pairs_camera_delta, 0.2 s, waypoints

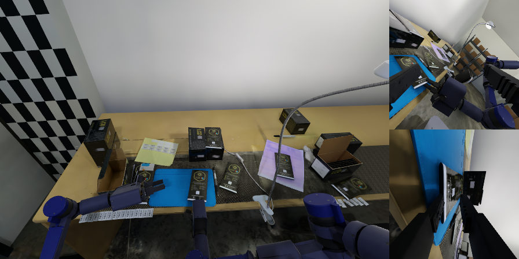R 11 316 740, -6 -37 93, 0 -93 -38, 20. L -124 198 603, 94 -21 26, 24 -11 -96, 82. Base. Camera 744, 1 -77 -64

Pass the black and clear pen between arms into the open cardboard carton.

R: position x=+0 y=+2 z=-19 rotation rx=+0.1 ry=-0.1 rz=-0.4 grip=+1 | L: position x=+0 y=+0 z=+1 rotation rx=-0.2 ry=-0.3 rz=-0.1 | base forward=-1 left=+0 turn_left=+0.1
